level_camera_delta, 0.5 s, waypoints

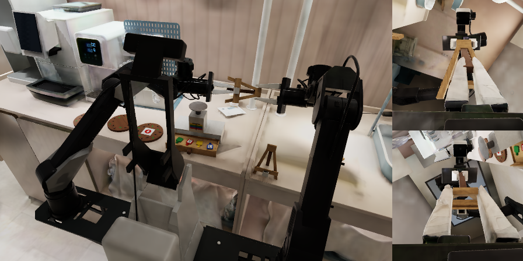R 217 384 745, -81 18 56, -9 90 -42, 32. L 123 391 780, 98 1 -20, 10 -90 42, 12. Camera 652, 0 59 81, 100 0 0

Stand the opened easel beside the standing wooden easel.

R498498499501498500489 L498500501500501500489
